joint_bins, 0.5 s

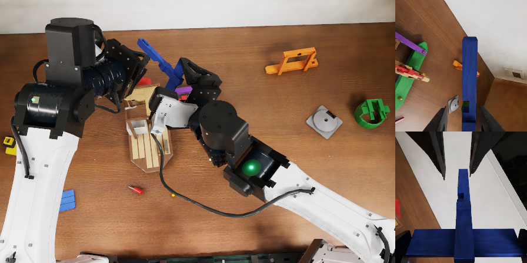R joints 48 83 64 9 21 -51, 356 57 353, 88 44 -18, 39 -46 80, 84. L joints -10 85 96 -52 20 -65, 388 125 369, 65 -46 -61, 41 -47 78, 26. Camera 19 32 914, 37 -2 -93, -4 -100 0

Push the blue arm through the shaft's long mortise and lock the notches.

128 128 128 128 128 128 116 128 128 130 126 128 128 71
